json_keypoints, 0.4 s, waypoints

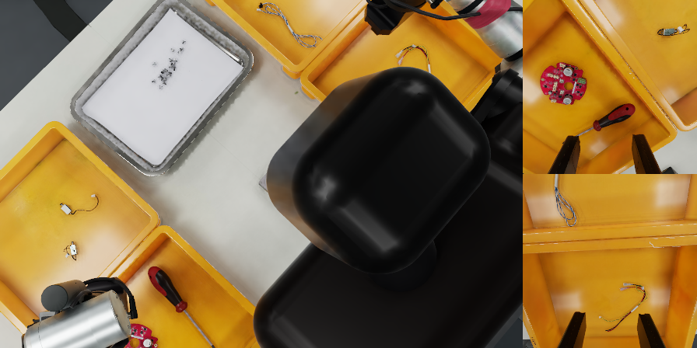R 255 -407 161, 1 1 -100, -9 -100 -1, 48. L 252 324 167, 6 0 -100, 77 -64 5, 48. Camera 120 95 1163, 11 -12 -99, -73 -68 0
{"right": {"points": [253.7, -408.0, 281.2, 258.4, -373.4, 161.4, 252.6, -441.4, 161.0]}, "left": {"points": [243.9, 324.0, 286.3, 277.7, 302.7, 168.1, 225.4, 346.3, 165.0]}}

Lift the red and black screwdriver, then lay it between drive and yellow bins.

{"left": {"points": [227.7, 304.6, 276.3, 265.6, 307.3, 157.5, 197.4, 310.0, 155.4]}}
